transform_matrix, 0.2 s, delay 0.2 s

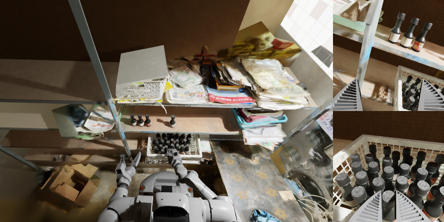R 494 -21 -194, 77 22 -60, 27 -96 0, 25. L 356 261 5, 93 0 -37, 12 -95 30, 118. Camera -80 31 1075, 62 -1 -79, 2 -100 3
right matrix: 0.571 0.275 0.773 0.494 0.167 -0.961 0.218 -0.021 0.804 0.004 -0.595 -0.194; gripper: 0.025
left matrix: 0.353 0.120 0.928 0.356 0.325 -0.946 -0.002 0.261 0.877 0.303 -0.373 0.005; gripper: 0.118

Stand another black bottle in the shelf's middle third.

right matrix: 0.544 0.407 0.734 0.493 0.242 -0.914 0.327 -0.024 0.804 0.000 -0.595 -0.117; gripper: 0.015
left gripper: 0.119
